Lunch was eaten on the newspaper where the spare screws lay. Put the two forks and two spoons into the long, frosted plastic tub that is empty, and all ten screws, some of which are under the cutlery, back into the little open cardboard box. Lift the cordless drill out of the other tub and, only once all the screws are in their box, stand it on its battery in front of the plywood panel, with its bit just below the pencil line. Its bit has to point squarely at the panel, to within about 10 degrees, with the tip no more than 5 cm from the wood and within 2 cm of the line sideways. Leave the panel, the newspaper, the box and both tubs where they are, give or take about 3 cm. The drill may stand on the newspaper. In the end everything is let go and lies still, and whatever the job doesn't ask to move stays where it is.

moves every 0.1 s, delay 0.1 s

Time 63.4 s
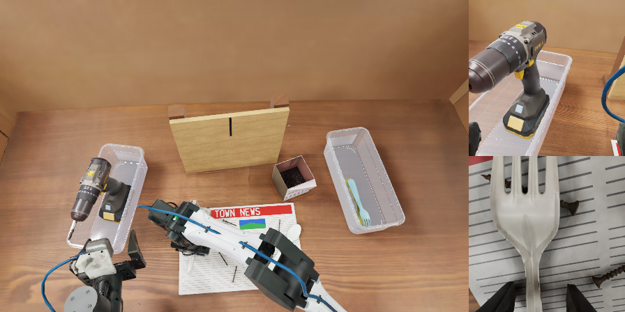C562 R470732303498600500598502481012 L428682298480525595598498521095

R500500500500500500500
R500500500500500500504
hold
hold
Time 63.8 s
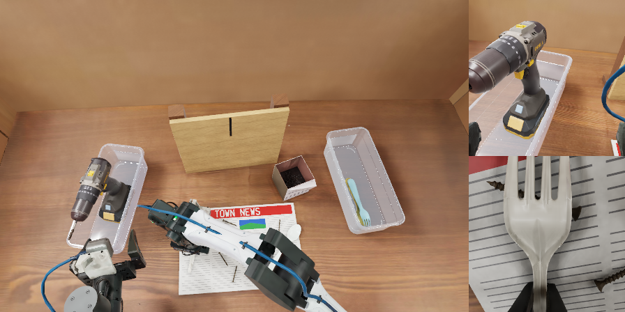C562 R470732303497600501598503481011 L428682298480525595598498521095

hold
hold
R500501500500500500489
R500502500500500500489
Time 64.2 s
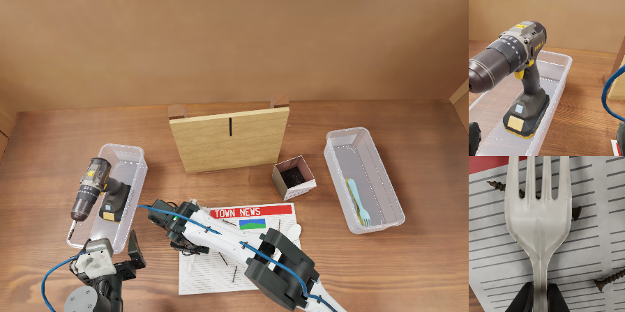C562 R470732303497600501598503481008 L428682298480525595598498521095

R500502500500500500492
R500502500500500500492
R500502500500500500492
R500502500
R500502500
R500502500
hold
R500502500
R500502500
R503484502
R505466503
R519444509500498500492
R529428515502497503492
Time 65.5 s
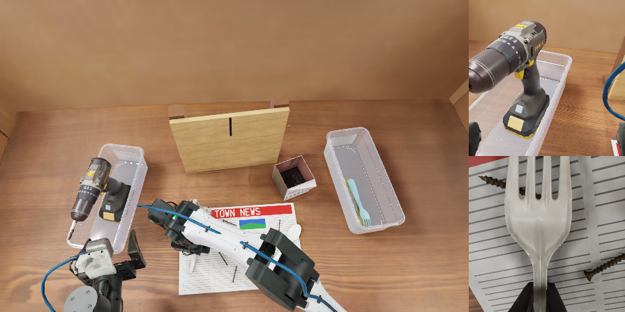C562 R472729301502600498598497482008 L428682298480525595598498521095

R546422521504495505492
R556420526505494507492
R571437521504492505492
R579458517502490502492
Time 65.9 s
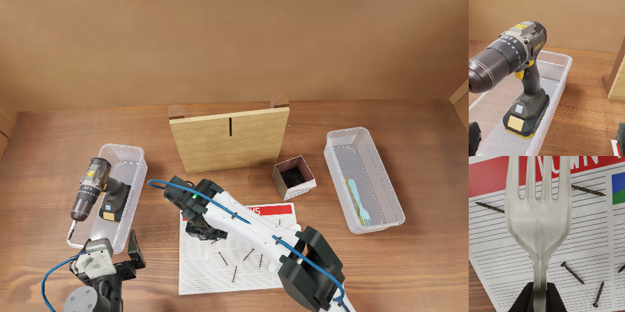C562 R488709309498600500598502483008 L428682298480525595598498521095

R584473514500489500492
R584477514500488500492
R583477512501487500492
R583477511501486501492
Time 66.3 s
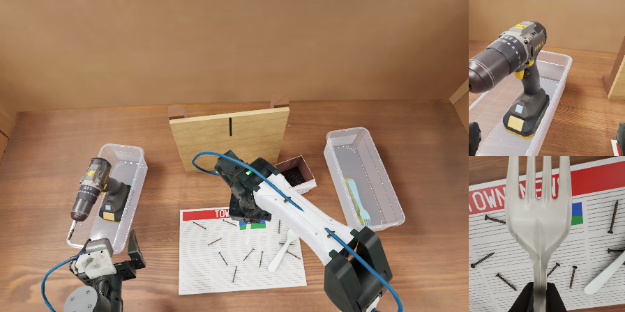C562 R515704317500600499599500487008 L428682298480525595598498521095

R582478510501486501492
R582480509501486501492
R581481508501485500492
R580480507501485500492
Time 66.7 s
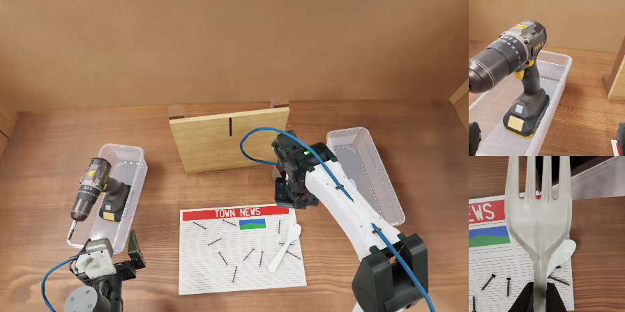C562 R543700324500600499600500493008 L428682298480525595598498521095

R580480508501485500492
R579477511502485501492
R578481516504484501492
R577491516503484500492
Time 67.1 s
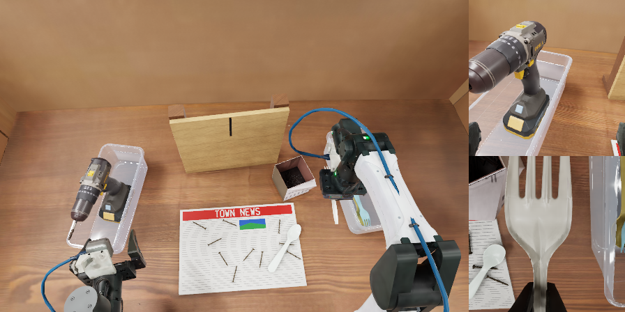C562 R570696329499600499600501499008 L428682298480525595598498521095

R567517512500484500492
R559535510500485500492
R537554505500488500492
R518568494497491500492
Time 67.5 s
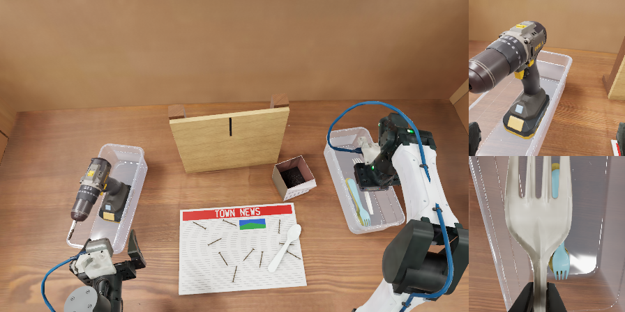C562 R591707336500600503600499508008 L428682298480525595598498521095

R504564486495493501492
R500553485495495501492
R501527488497497501492
R501509490
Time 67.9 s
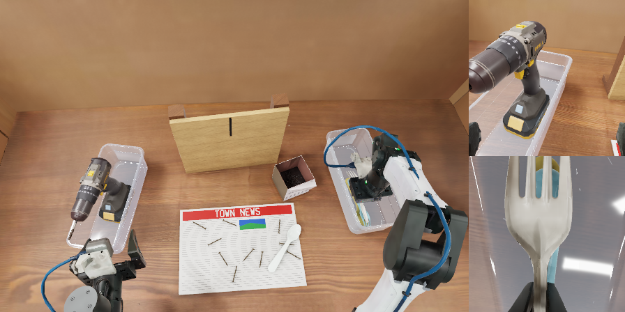C562 R592727334500600500599500513008 L428682298480525595598498521095

R502500492
R502500492
R502500492
R502500492
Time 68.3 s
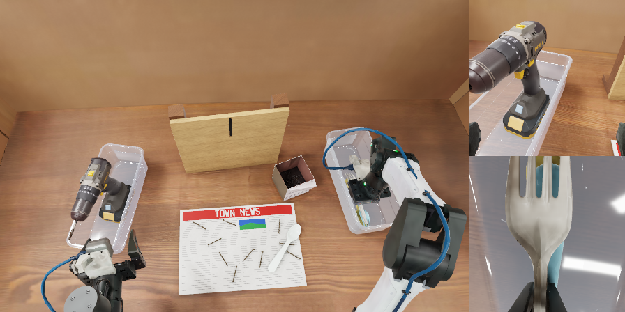C562 R592727334500600499599500514008 L428682298480525595598498521095

R502500492
R502499492
R502499493
R502499494
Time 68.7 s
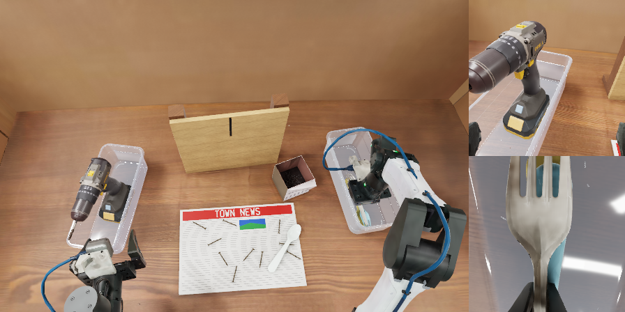C562 R592727334500600499599501515008 L428682298480525595598498521095

R502499494
R502498494499500500514
R502498494499500500512
R502478495499501500509
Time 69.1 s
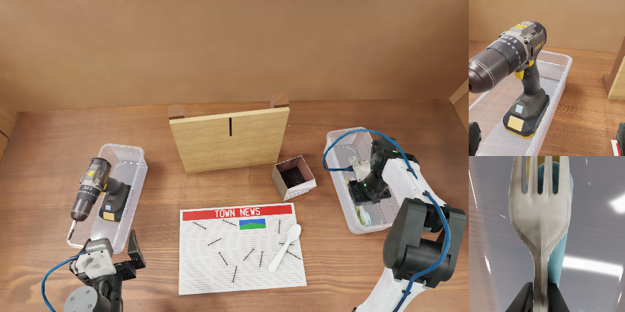C562 R592728333499600498599501515020 L428682298480525595598498521095

R501456499
R501429506504500499500
R502408516510500497500
R482420506511508496500
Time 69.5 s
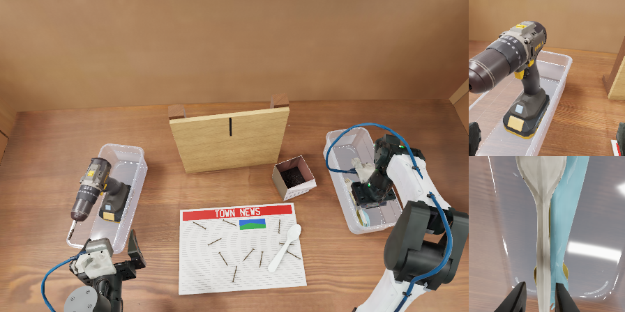C562 R591715329497599490599504514020 L428682298480525595598498521095

R460444492510515497500
R440478476506521498508
R429502465502525500508
R429515462501529500509
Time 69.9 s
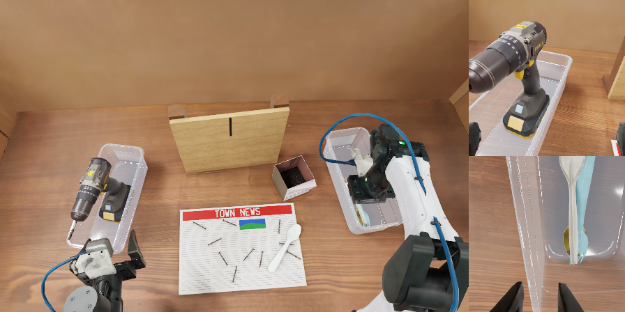C562 R576705322500600497600500502027 L428682298480525595598498521095

R430516462502531500506
R431515462502532500507
R432515463503533500505
R434521464503534500507
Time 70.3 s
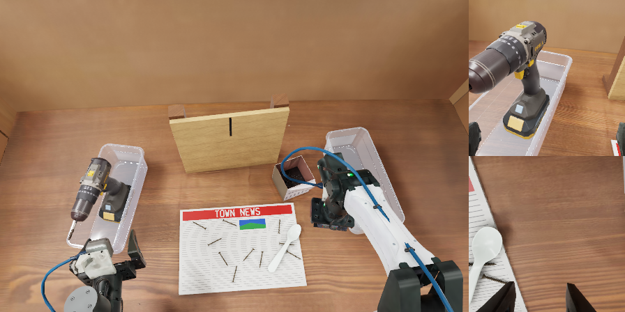C562 R553713309501600497598499480037 L428682298480525595598498521095

R436526464502535500505
R446528468501536500507
R455527474501536500505
R474518484500528500500
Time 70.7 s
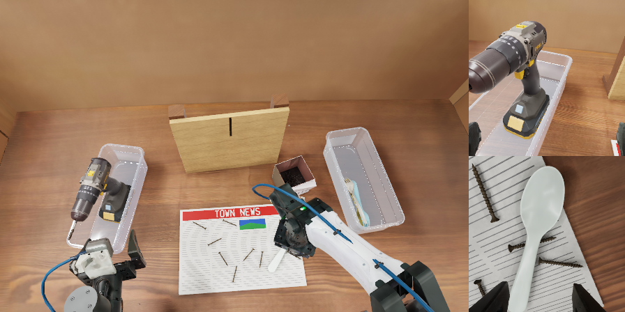C562 R534723298500600500589500455045 L428682298480525595598498521095

R489509490499519499500
R496501497500512500500
R495500499500506500500
R496500498
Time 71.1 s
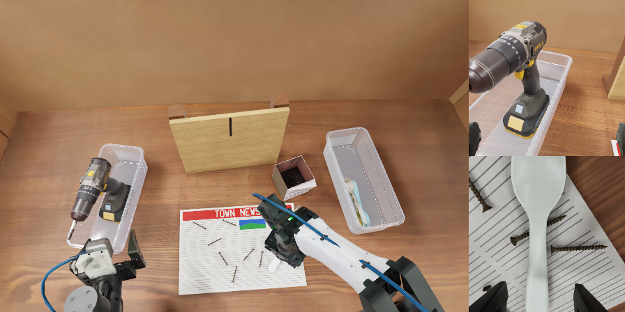C562 R532725296501600499581499441045 L428682298480525595598498521095

R496499498
R496500499
R497499500
R499499500
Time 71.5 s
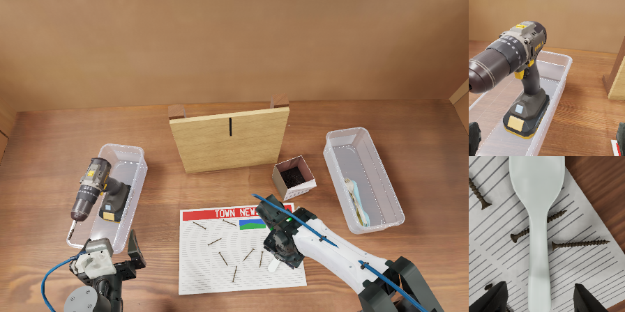C562 R531725296501600499580498440045 L428682298480525595598498521095

R499499501
R499498502
R499498501
R499498502
R498498502
R498498502
R498498502
R499499502
R499499502
R499499502
R499499502
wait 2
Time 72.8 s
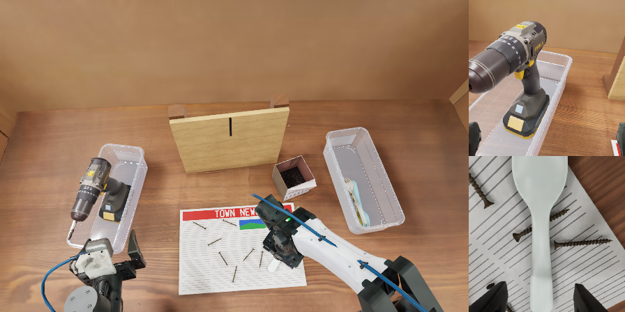C562 R531725296501600499580499440045 L428682298480525595598498521095

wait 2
R502513497500499500500
R504526493500497500500
R507529489498497499500
R511527483495498496500
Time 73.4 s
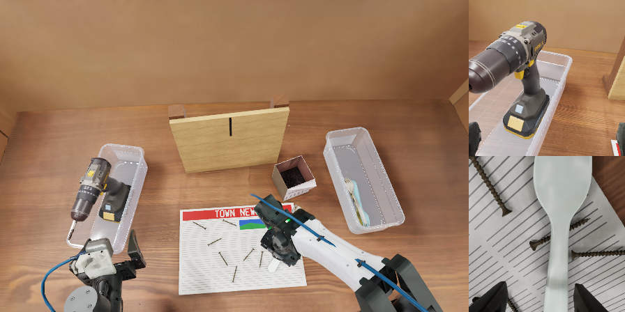C562 R530729297499600502581502441045 L428682298480525595598498521095

R508520488496499497500
R507518490497499498500
R508519489497499498500
R508519488497499498500
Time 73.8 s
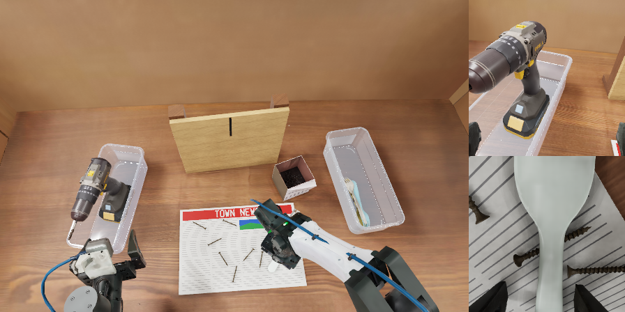C562 R530732297499600501581502441046 L428682298480525595598498521095

R508519488497499497460
R509519488497499497460
R508518488497499498477
R508517487497499498484
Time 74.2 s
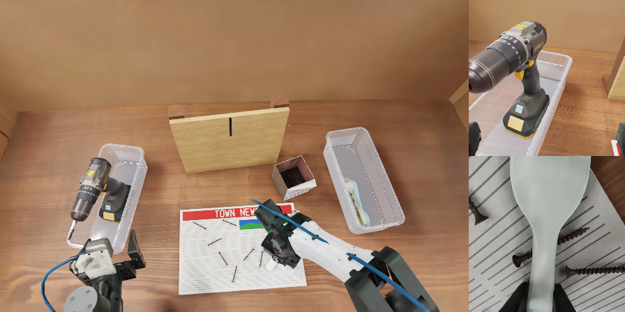C562 R530732297499600502581502442016 L428682298480525595598498521095

R508517487496499498484
R508517487496499498484
R508517487496499498490
R508517487496499498490
R508517487496499497490
R508517487496500498490
R508517487496500498490
R508517487496500498490
R508517487496500498490
R508517487496500498490
R507501489496500498490
R506484490496500497490
R512463497497497498490
R513443513501495501490
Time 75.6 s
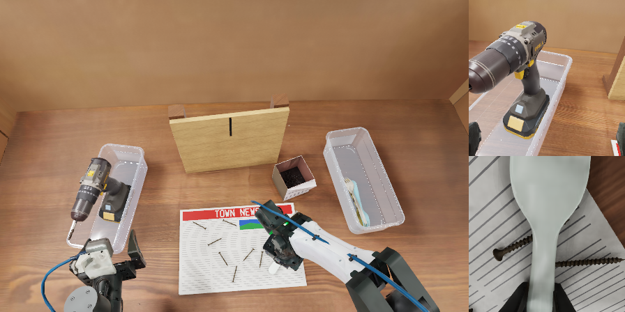C562 R533729293504600495582493443016 L428682298480525595598498521095

R527443529505488504490
R545454535505482504490
R558465532503476502490
R560466531502472502490
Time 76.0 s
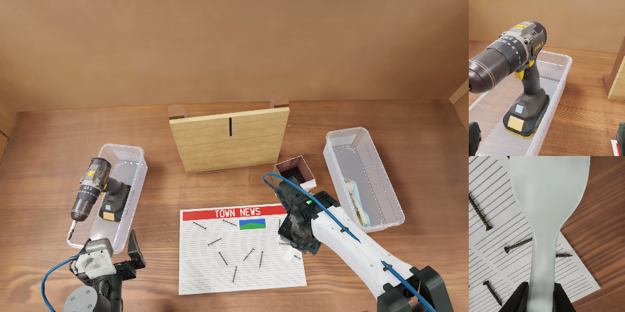C562 R545713303502600496586497450016 L428682298480525595598498521095

R559464532503469502490
R559465533503468502490
R559469531501468501490
R560472530500468501490
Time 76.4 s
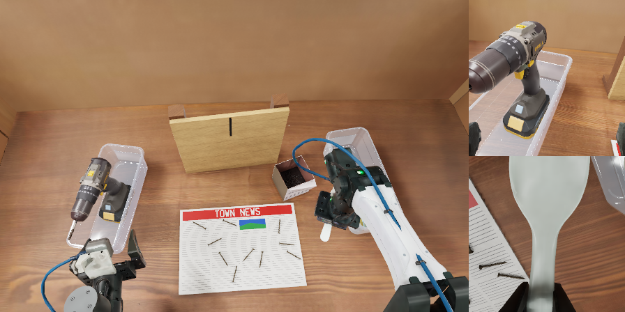C562 R565701315501600499596499471016 L428682298480525595598498521095

R561482531500468501490
R562491532501469501490
R554519525500471501490
R546541520499473501490
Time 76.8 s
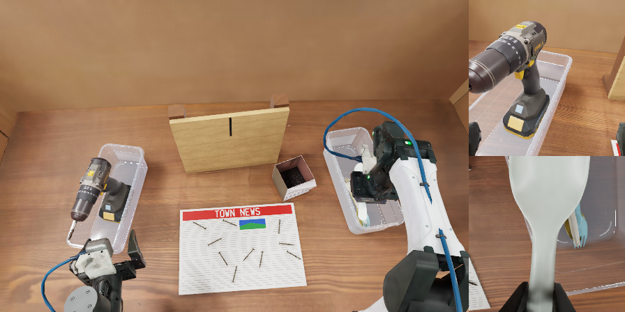C562 R586697326501600500600499497016 L428682298480525595598498521095

R528560510498480501490
R514572499496487502490
R502568487494493502490
R500558484494496502490
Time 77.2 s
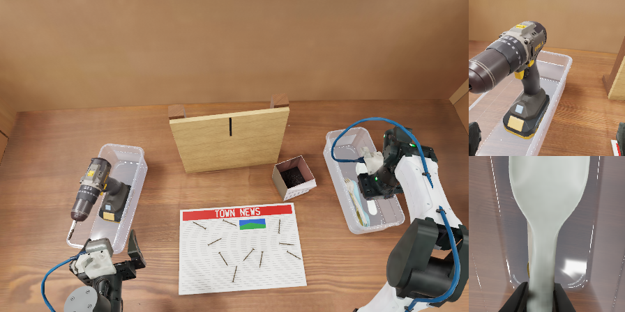C562 R593717332501600503599498513016 L428682298480525595598498521095

R500534485495499502490
R500518487496500502490
R501510489497501502490
R501509490497501502490
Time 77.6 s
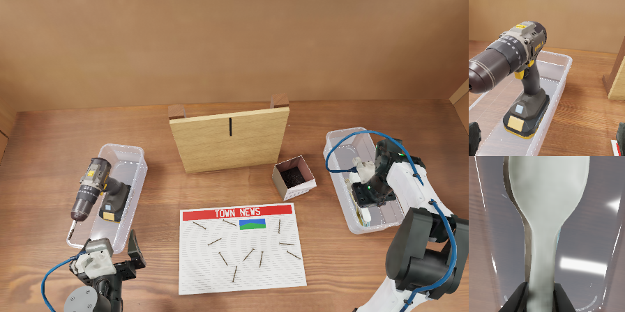C562 R593723331501600501599499515016 L428682298480525595598498521095

R501509490497501502490
R501509490497501502490
R501508491497501501490
R500505494
R500503497
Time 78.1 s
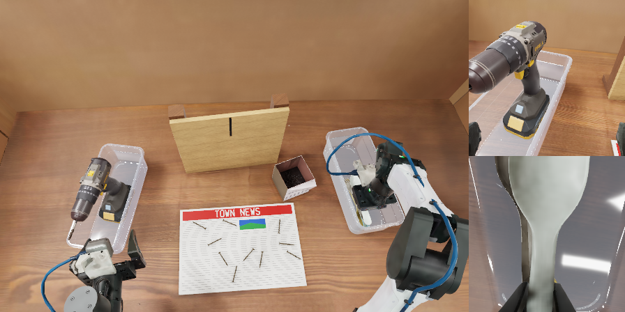C562 R593725329500600498599500514016 L428682298480525595598498521095

hold
hold
hold
hold
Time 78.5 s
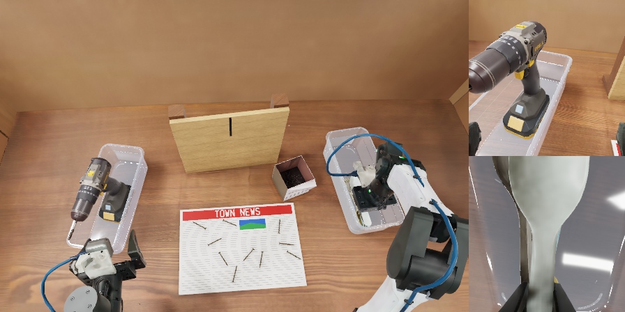C562 R593725328500600498599500514016 L428682298480525595598498521095

hold
R500500500500500500514
R500500500500500500512
R500480500500500500509
R500461500
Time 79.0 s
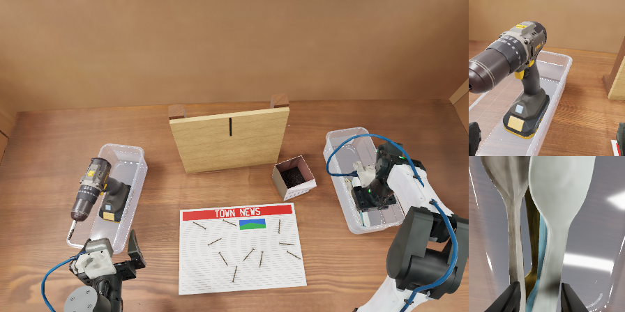C562 R593725327500600497599501514028 L428682298480525595598498521095

R499434504
R499413514508500498500
R478425505511503497500
R455446495512506497500
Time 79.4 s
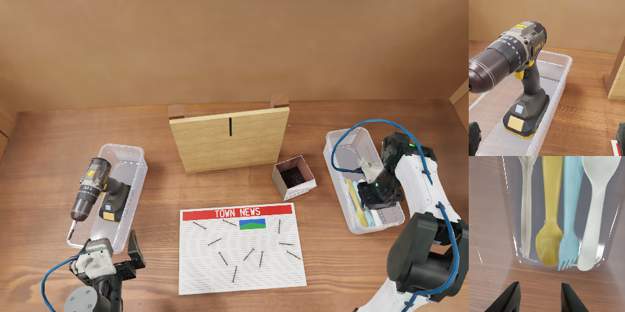C562 R592708325499600493599502513028 L428682298480525595598498521095

R434476479507508498500
R425499469503511500500
R426510466501514500500
R427511467502516500500
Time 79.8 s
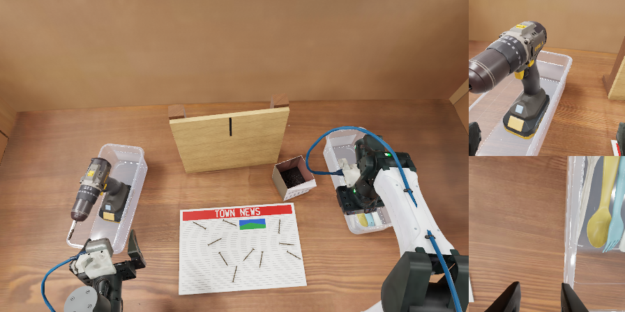C562 R569706316501600495599500511028 L428682298480525595598498521095

R428510468503517500504
R428510468504518500500
R429511467504519500500
R429511467503519501500
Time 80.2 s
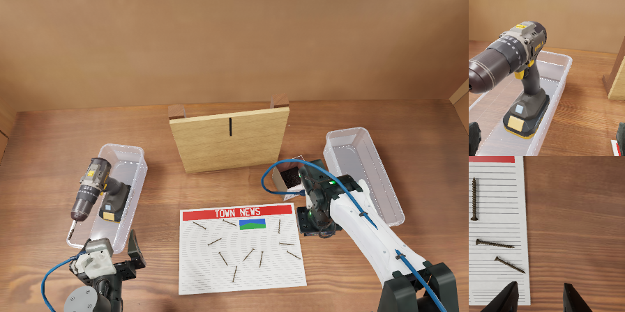C562 R544713305502600496600498503031 L428682298480525595598498521095

R430511467503520501500
R429512467502520501500
R430517465501520501500
R430519464500520500500
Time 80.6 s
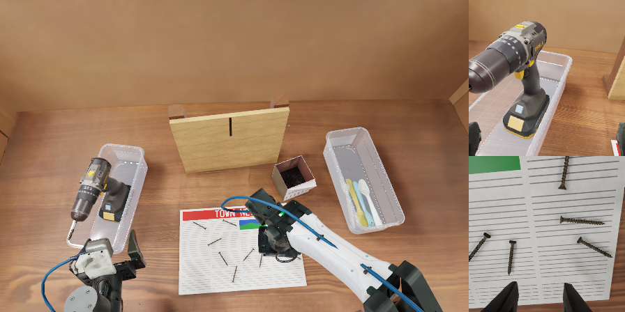C562 R520719294502600499600498493031 L428682298480525595598498521095

R433516467500519501505
R432511473501519502505
R451501487503516503500
R471494496503512504500
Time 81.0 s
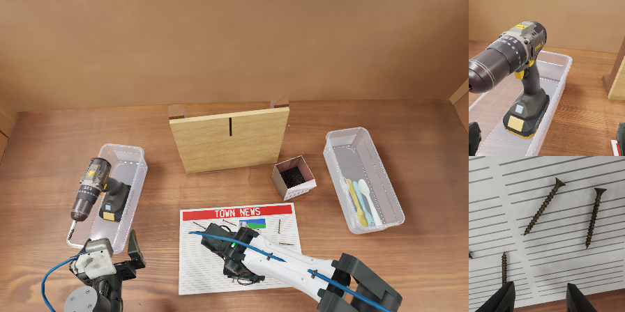C562 R502727283505600497598495481035 L428682298480525595598498521095

R485491501503508504500
R487490504503505504500
R488490503502503503500
R488490503502502503500
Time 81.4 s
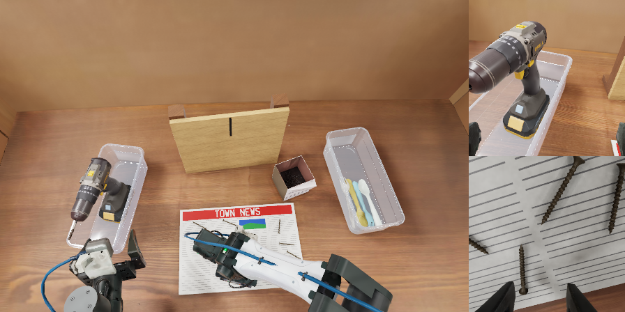C562 R501726283504600498597496475035 L428682298480525595598498521095

R490492502502501503500
R494495500
R498497499
R498497500
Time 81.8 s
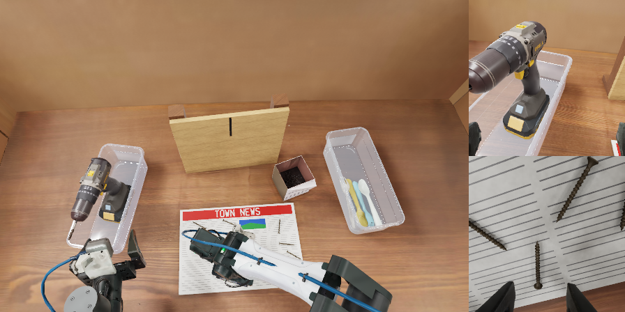C562 R499725283502600499596498473035 L428682298480525595598498521095

R498497501
R499497501
R500498501
hold
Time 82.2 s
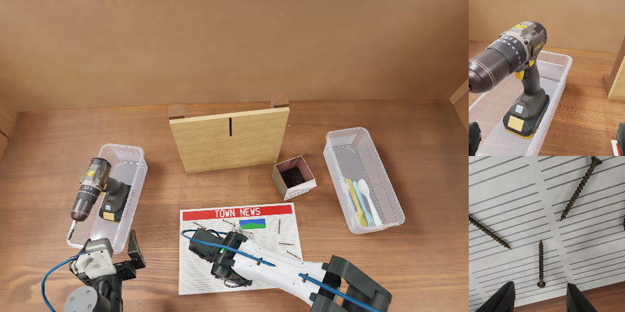C562 R498725283501600499596499473035 L428682298480525595598498521095

hold
R505512493500498500500
R511525486500496500500
R515528485499496498500
R517524487498498496500
R510518494499498497500
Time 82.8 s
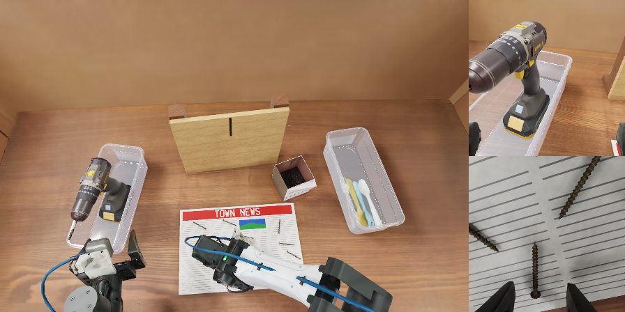C562 R499730281499600501597501475035 L428682298480525595598498521095

R510518494499499497500
R511521493498499496500
R513523493497499495500
R514521493497499494464
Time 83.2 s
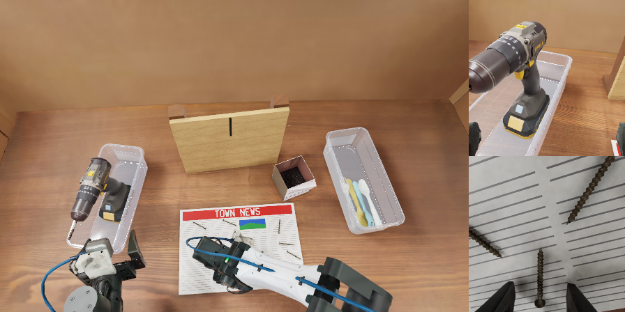C562 R498732282496600502597504475035 L428682298480525595598498521095

R515519492497499494464
R514516493497499495488
R515516492497499494500
R515516492497499494500
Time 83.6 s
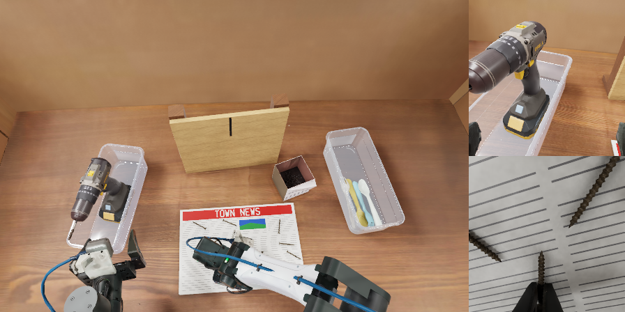C562 R498732282496600502597504475005 L428682298480525595598498521095

R515516492497499494500
R515516492497499494496
R515516492497499494496
R515515492497499494496
R515515492497499494496
R515515492497499494496
R515515492497499494496
R515515492497499494496
R515515492497499494496
R506491500502499502496
R498466509506498510496
R495444525511498516496
R494430540514497519496
R504431556515496515496
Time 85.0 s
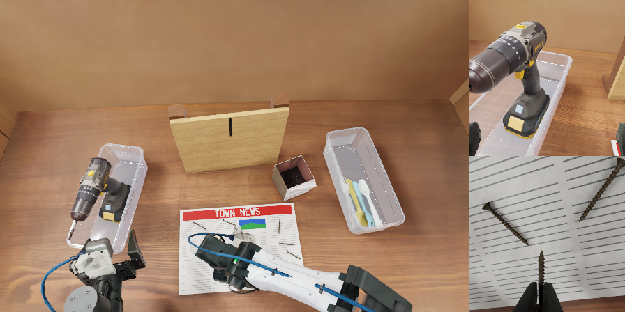C562 R496719287482598511595520478005 L428682298480525595598498521095

R510433565516495512496
R522438572517493508496
R531442574517491504496
R543449574517490499496
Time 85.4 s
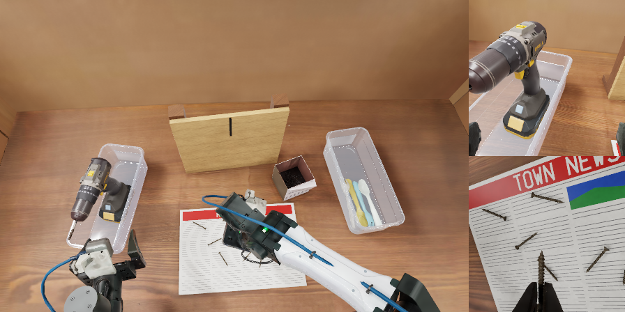C562 R503700310474593526593532481005 L428682298480525595598498521095

R549454573516489496496
R557465568513488493496
R561476565511488491496
R561495556505488489496
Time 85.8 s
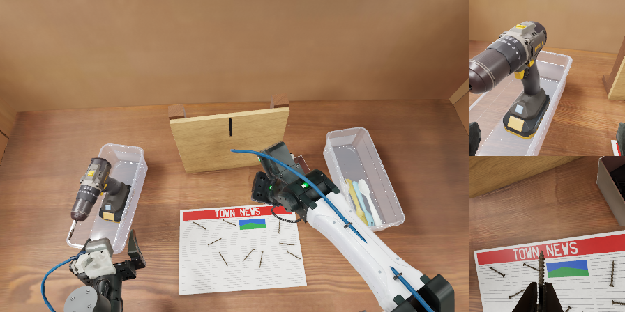C562 R522687334477589539595529490005 L428682298480525595598498521095

R559505549502489488496
R550524539496489489496
R544539532492490491496
R529550521488492494496
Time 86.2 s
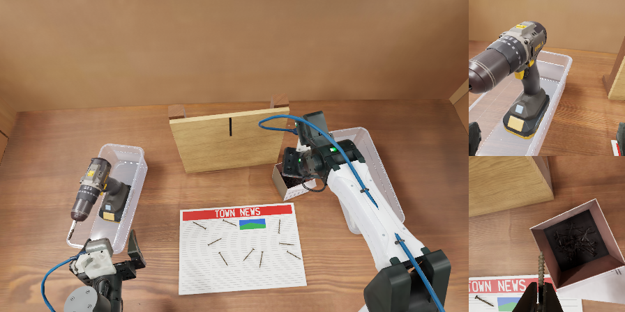C562 R540693348486593535598517495005 L428682298480525595598498521095

R517553512486493496496
R506540507491495499496
R502528507496497501496
R502518507
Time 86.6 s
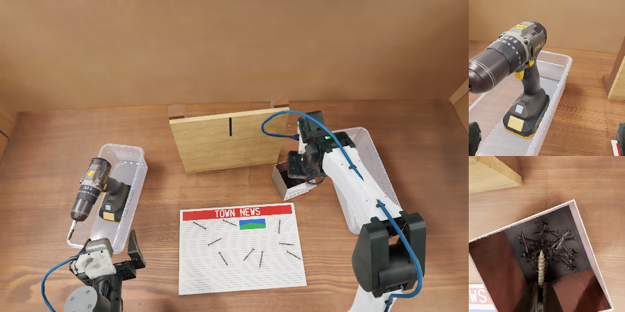C562 R544707350489597524599512498005 L428682298480525595598498521095

R503520504
R504520499497500501496
R505519496496500501496
R505515496496500501496
